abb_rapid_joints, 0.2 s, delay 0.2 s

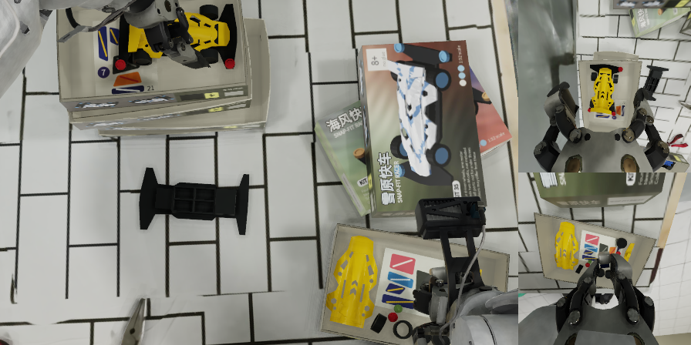R joints 24 -55 -67 -134 75 40 -36, 264 -199 77, 35 1 -94, 3 -100 0, 19. L joints 11 -68 -19 -56 34 -54 -50, 569 85 203, 14 -44 -89, -99 -9 -11, 106. Camera 213 25 940, 22 -1 -97, -4 -100 0
T_ROB_R: MoveAbsJ [24.0,-55.3,-67.2,-133.5,75.5,40.0,-35.6], vmax, fine, tool0;
T_ROB_R: g_MoveTo 18.5;
T_ROB_L: MoveAbsJ [10.9,-68.1,-19.3,-55.6,34.0,-54.1,-50.5], vmax, fine, tool0;
T_ROB_L: g_MoveTo 106.0;

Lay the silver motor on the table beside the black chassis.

T_ROB_R: MoveAbsJ [20.1,-58.6,-59.1,-131.5,80.5,39.5,-36.8], vmax, fine, tool0;
T_ROB_R: g_MoveTo 0.0;
T_ROB_L: g_MoveTo 105.5;
